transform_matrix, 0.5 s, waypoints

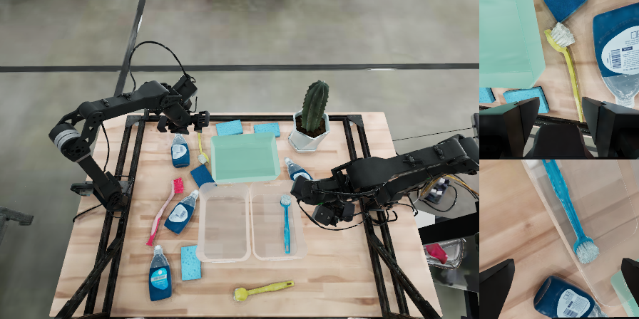R -50 -199 157, -2 24 -97, 41 89 21, 79. L 239 186 114, 4 -30 -95, 7 95 -30, 48. Camera -255 13 928, 42 1 -91, 0 -100 -1
right matrix: -0.911 0.413 -0.018 -0.050 0.397 0.886 0.241 -0.199 0.116 0.212 -0.970 0.157; gripper: 0.079
left matrix: -0.997 0.068 0.035 0.239 0.054 0.952 -0.301 0.186 -0.054 -0.298 -0.953 0.114; gripper: 0.048

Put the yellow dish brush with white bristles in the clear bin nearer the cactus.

right matrix: -0.838 0.540 -0.078 -0.044 0.486 0.804 0.342 -0.234 0.247 0.248 -0.937 0.170
left matrix: -0.965 -0.164 -0.205 0.263 -0.158 0.986 -0.048 0.181 0.210 -0.014 -0.978 0.052; gripper: 0.046
